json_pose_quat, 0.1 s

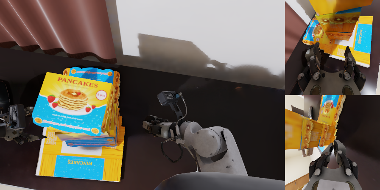R 388 94 90, 20 81 -55, 38 -58 -72, 2. L 331 421 107, 37 -78 -51, -93 -35 -14, 75. Camera 171 68 1066, 31 5 -95, 16 -99 0
{"right": {"position": [0.388, 0.094, 0.090], "rotation": [0.439, -0.871, -0.127, -0.180], "gripper": 0.002}, "left": {"position": [0.331, 0.421, 0.107], "rotation": [0.229, 0.693, -0.523, 0.441], "gripper": 0.075}}

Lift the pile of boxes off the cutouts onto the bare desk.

{"right": {"position": [0.382, 0.105, 0.085], "rotation": [0.453, -0.866, -0.128, -0.168]}, "left": {"position": [0.333, 0.419, 0.096], "rotation": [0.230, 0.682, -0.535, 0.443]}}
